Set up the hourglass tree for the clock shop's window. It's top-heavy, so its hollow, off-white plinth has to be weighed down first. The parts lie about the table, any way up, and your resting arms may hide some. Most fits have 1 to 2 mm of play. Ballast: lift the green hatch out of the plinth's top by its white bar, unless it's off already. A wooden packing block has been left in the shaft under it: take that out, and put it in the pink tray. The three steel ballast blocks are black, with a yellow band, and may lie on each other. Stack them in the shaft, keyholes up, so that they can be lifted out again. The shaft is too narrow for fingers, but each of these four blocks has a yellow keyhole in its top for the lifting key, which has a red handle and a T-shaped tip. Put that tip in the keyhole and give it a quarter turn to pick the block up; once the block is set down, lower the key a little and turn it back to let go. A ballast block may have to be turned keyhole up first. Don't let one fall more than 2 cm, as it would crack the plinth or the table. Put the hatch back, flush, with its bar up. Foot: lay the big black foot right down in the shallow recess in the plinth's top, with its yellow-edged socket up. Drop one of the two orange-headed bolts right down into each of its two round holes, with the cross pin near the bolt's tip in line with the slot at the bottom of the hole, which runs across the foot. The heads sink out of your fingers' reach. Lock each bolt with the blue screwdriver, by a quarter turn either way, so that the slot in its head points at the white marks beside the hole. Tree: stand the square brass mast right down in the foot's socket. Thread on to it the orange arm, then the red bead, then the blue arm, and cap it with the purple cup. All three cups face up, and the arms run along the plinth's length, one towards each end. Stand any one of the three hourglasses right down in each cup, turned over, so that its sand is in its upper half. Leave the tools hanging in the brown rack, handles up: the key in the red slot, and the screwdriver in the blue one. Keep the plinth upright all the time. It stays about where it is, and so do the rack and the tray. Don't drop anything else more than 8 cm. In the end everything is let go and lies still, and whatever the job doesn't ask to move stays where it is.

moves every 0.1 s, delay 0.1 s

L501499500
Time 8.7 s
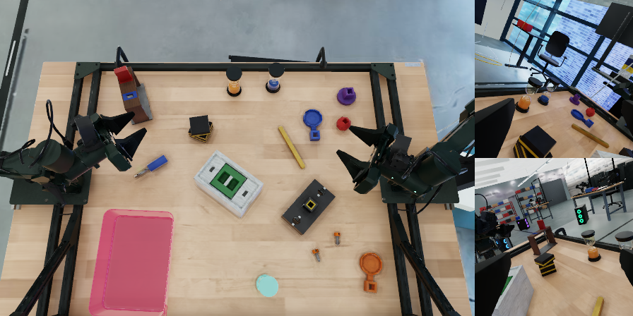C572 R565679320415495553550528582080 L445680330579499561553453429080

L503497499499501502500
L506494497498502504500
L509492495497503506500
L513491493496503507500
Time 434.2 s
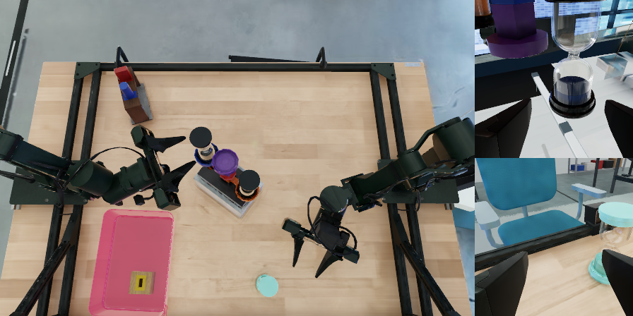C572 R546710246459524412409497542054 L478660307587472541459503591055

R469517499502494499500
R462525501502492499500
R461528504501491500500
R467526506500492500500
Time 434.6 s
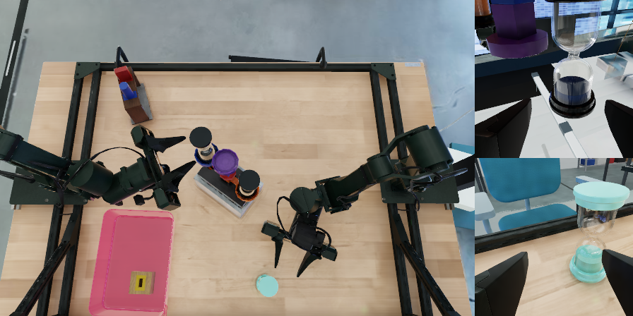C572 R534718246467527410406498534054 L478660307587472541459503591055

R479518506499495500500
R491507502
R498501500
hold
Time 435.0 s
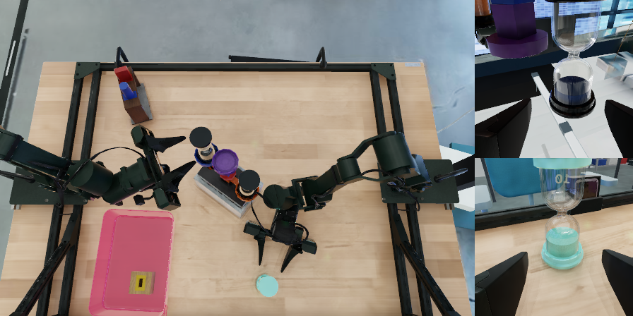C572 R527724248472526408404498528054 L478660307587472541459503591055

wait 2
R498501495500500500506
R497503491500500500506
R497503488
R496503488
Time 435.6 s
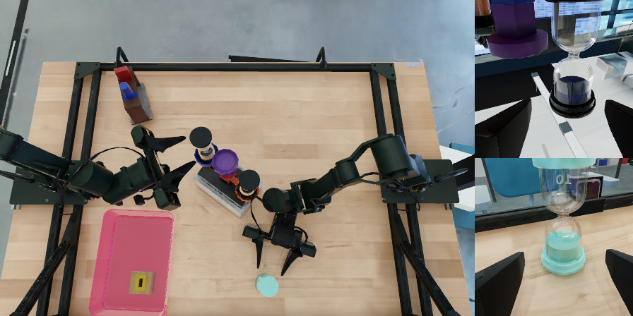C572 R526725245472526407404498528059 L478660307587472541459503591055

R496503489
R496503488
R496503488
R496503488
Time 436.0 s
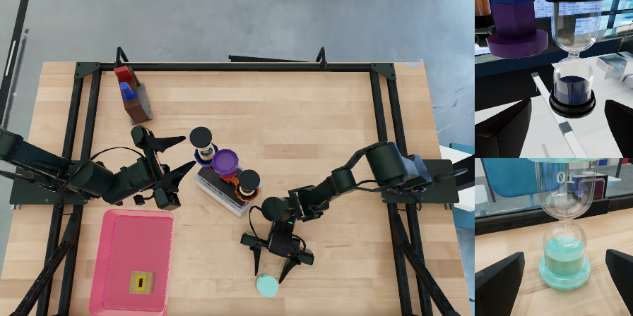C572 R525726240472526407404498528059 L478660307587472541459503591055

R497502491
R498502494
R498501495
R498501495
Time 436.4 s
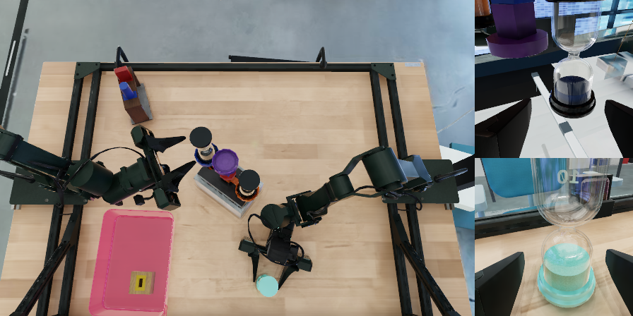C572 R524727237472526407404498528059 L478660307587472541459503591055

R498500496
hold
R500500500500500500460
R500501500500501500460
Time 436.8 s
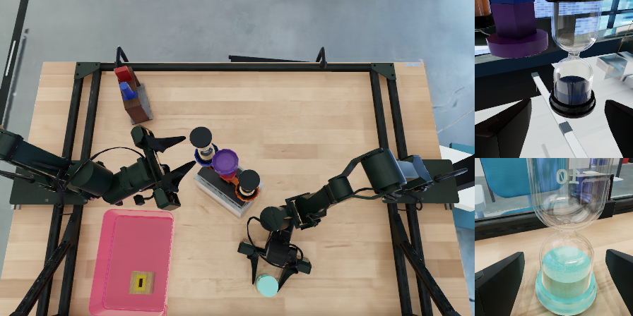C572 R523727236472526407404498528053 L478660307587472541459503591055

R500501500500501500460
R500500500500500500466
R500500501500500500466
R500500501500500500466
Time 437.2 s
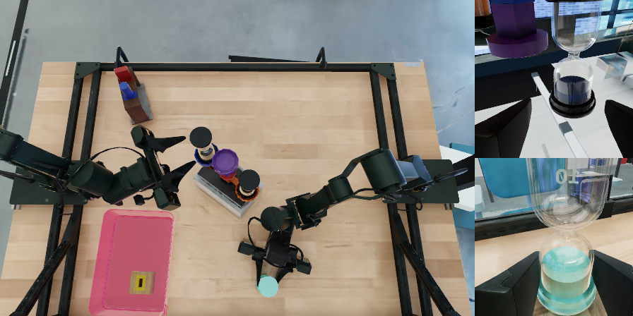C572 R523727236472526408404498529034 L478660307587472541459503591055

R501495500
R500490500
R500487500
R500487500
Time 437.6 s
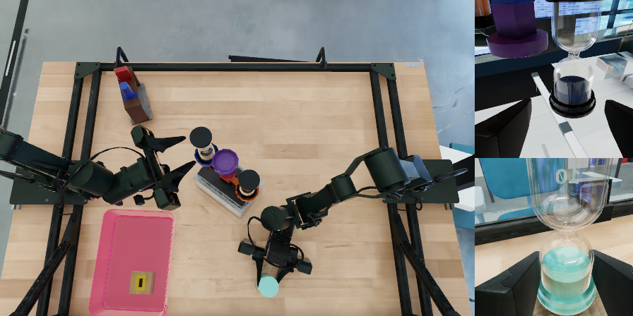C572 R523726236472526408404498529034 L478660307587472541459503591055

R501488500
R500487500
R501487500
R500487500
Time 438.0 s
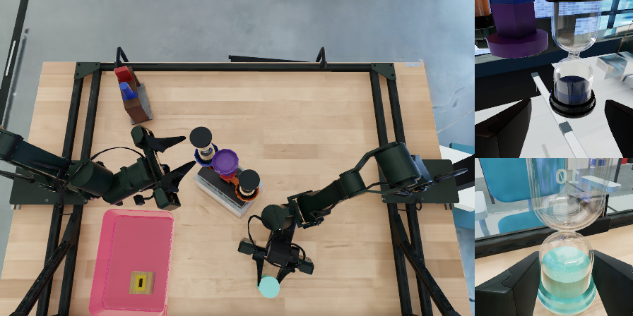C572 R523720236472526408404498529034 L478660307587472541459503591055

R500493500
R500497500
hold
hold
